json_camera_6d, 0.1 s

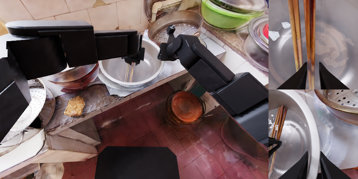R 133 -160 588, -31 2 95, 95 -6 31, 22. L -3 -136 622, 2 34 94, 99 11 -6, 22. Base. Camera 520, 0 -50 -86
{"right": {"position": [0.133, -0.160, 0.588], "rotation": [-0.062, -0.998, 0.004, 0.950, -0.057, 0.306], "gripper": 0.022}, "left": {"position": [-0.003, -0.136, 0.622], "rotation": [0.119, -0.933, 0.340, 0.993, 0.106, -0.058], "gripper": 0.022}, "base": [0.000, 0.000, 0.000]}

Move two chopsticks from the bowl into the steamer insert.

{"right": {"position": [0.133, -0.160, 0.588], "rotation": [-0.063, -0.998, 0.006, 0.950, -0.058, 0.306], "gripper": 0.019}, "left": {"position": [-0.005, -0.131, 0.629], "rotation": [0.113, -0.931, 0.348, 0.994, 0.100, -0.053], "gripper": 0.022}, "base": [0.000, 0.000, 0.000]}
